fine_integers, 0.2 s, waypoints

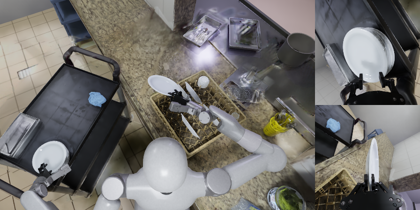R 470 -43 377, 67 68 -30, 60 -25 75, 7. L 115 658 172, 58 30 -76, -66 -38 -65, 40. Camera -91 37 1308, 47 -1 -88, -2 -100 0
46978,-4329,37746,16269,18743,18130,676,11532,65797,17159,-21598,12537,-4914,3960

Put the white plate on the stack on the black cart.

44087,4056,36206,11193,21644,18793,0,11476,65834,17066,-21607,12519,-4912,3992
